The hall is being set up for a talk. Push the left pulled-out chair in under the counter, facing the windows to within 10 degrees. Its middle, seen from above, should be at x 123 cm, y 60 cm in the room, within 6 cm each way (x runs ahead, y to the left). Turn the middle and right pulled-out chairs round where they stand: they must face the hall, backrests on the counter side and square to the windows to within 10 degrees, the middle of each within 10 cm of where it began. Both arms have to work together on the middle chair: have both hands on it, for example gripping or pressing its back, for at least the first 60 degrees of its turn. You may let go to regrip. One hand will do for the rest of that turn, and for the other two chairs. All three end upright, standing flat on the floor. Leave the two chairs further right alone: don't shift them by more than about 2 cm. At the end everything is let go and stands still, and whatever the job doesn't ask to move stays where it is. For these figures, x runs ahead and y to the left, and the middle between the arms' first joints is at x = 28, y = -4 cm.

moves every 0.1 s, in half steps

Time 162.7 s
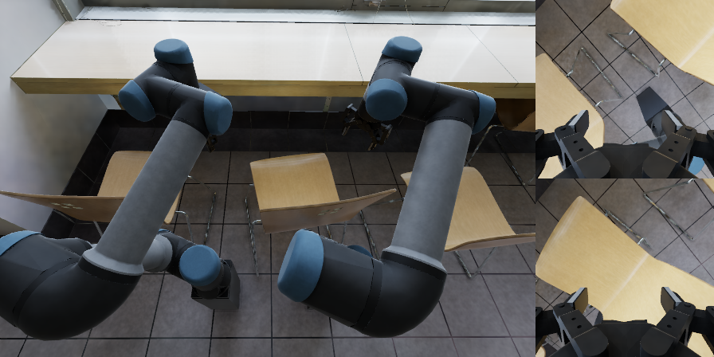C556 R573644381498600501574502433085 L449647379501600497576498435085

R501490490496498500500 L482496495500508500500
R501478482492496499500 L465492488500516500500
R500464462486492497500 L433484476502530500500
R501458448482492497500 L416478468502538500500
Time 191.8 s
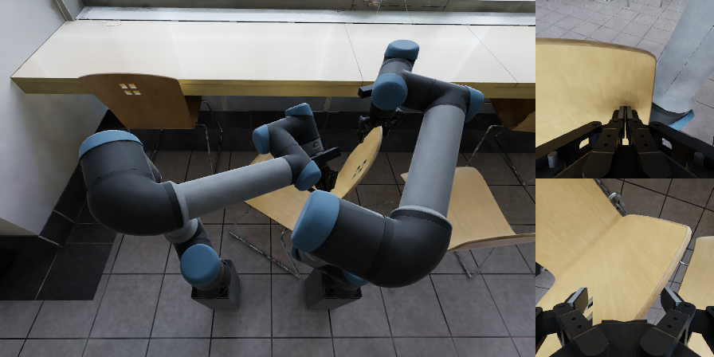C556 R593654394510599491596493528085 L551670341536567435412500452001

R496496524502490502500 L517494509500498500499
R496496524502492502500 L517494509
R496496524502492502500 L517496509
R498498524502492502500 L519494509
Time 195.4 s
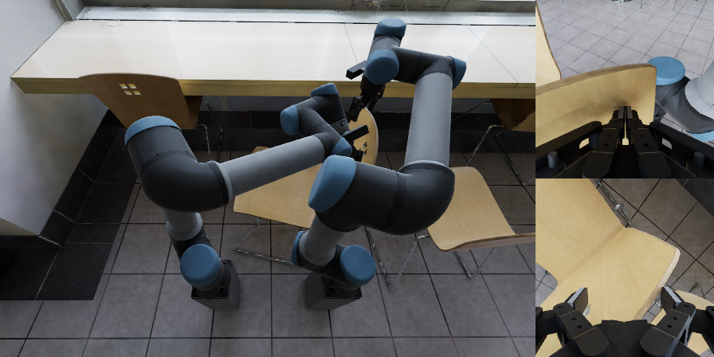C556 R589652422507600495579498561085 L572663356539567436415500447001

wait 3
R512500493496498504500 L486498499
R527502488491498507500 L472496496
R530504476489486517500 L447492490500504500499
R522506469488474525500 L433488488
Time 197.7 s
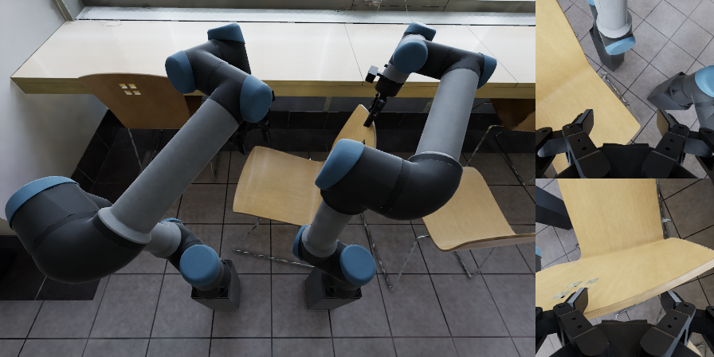C556 R592653416480596482539524589085 L491636367521593470425496434079

R495496518500492502500 L386492527513472517510
R493496520500490502500 L386494529513472517500
R493496520502490500500 L386494529513472515500
R493496520502490500500 L386492529513472515500
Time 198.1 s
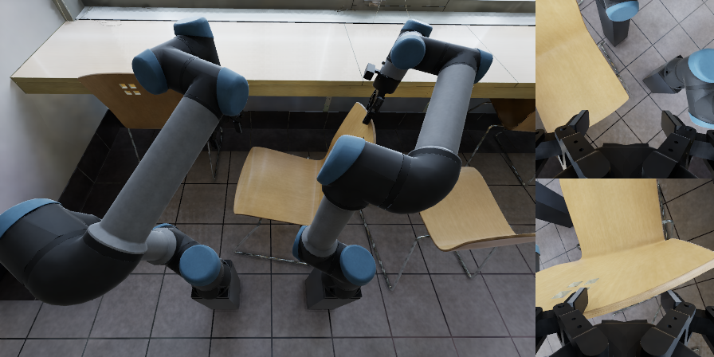C556 R591653419480596481535525590085 L470635373515597481438495422084

R495496522502490500500 L386492527513472515500
R494496524502488500500 L386492527515472517500
R492496526502488498500 L386492527515472517500
R492494526502488498500 L386490529515472517500
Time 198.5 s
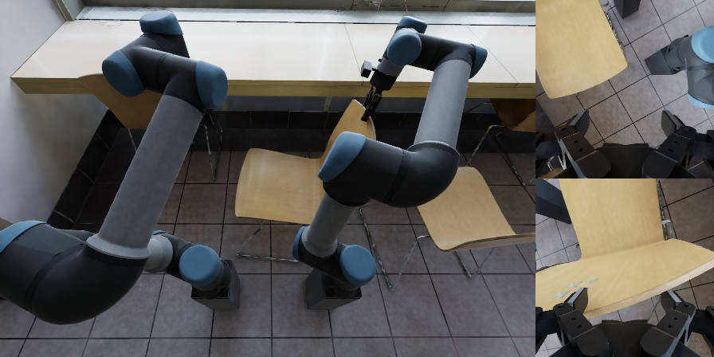C556 R590653423481596480529525592085 L449634378507599492453497412084

R492494526500488500500 L400492526511474513500
R492494526500488500500 L414492522509478511500
R492494524502488500500 L439494516507484509500
R490494523502488498500 L453496513506488506500
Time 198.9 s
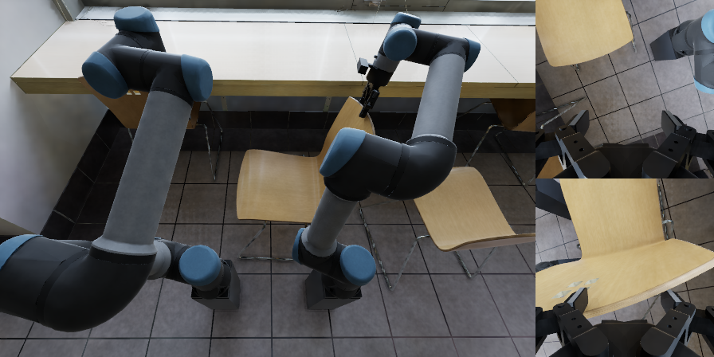C556 R589653427482596479523525594085 L435633382501600499465499406084

R490494523502486500500 L476498506504494504500
R490494525502486498500 L490500503
R490494523502486500500
R490494523502488498500
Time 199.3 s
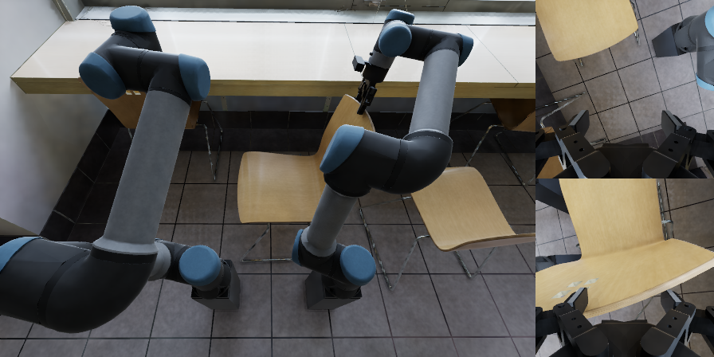C556 R587653432484596477516525596085 L432632382500600500467500405084

R490494523502488500500
R488494523502488498500
R488494523502488500500
R488492523502488500500
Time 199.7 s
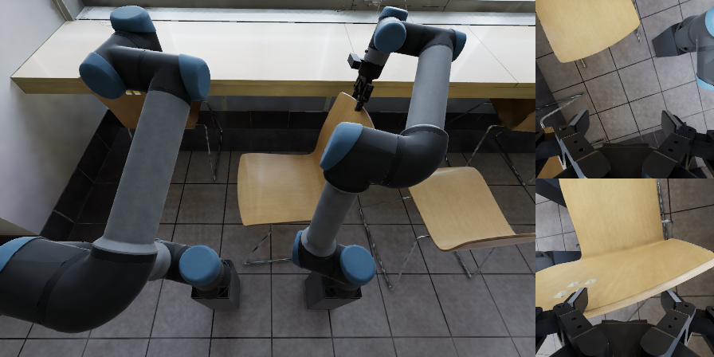C556 R585653436486596477510525596085 L432632382500600500467500405084

R488492523502488500500
R486492523502486498500
R486492523502486498500
R487492521502488500500
